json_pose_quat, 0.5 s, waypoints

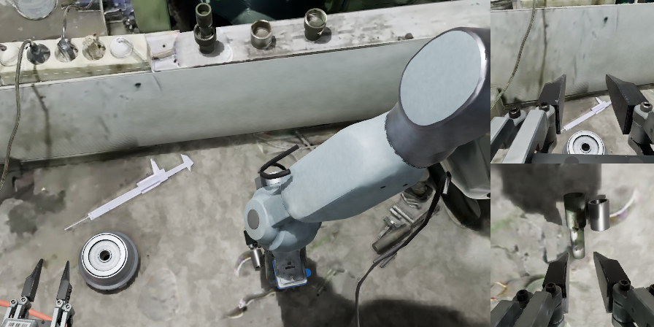R 390 -25 66, 16 1 -99, 0 100 1, 23. L 349 297 288, 94 -27 -21, -27 -96 1, 36. Camera 111 70 1201, 35 -7 -93, -19 -98 0
{"right": {"position": [0.390, -0.025, 0.066], "rotation": [0.082, -0.001, 0.997, 0.004], "gripper": 0.023}, "left": {"position": [0.349, 0.297, 0.288], "rotation": [0.088, 0.772, -0.104, 0.621], "gripper": 0.036}}

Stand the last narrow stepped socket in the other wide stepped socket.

{"right": {"position": [0.395, -0.026, 0.013], "rotation": [0.077, -0.017, 0.997, 0.001], "gripper": 0.022}, "left": {"position": [0.349, 0.299, 0.289], "rotation": [0.086, 0.771, -0.102, 0.623], "gripper": 0.037}}
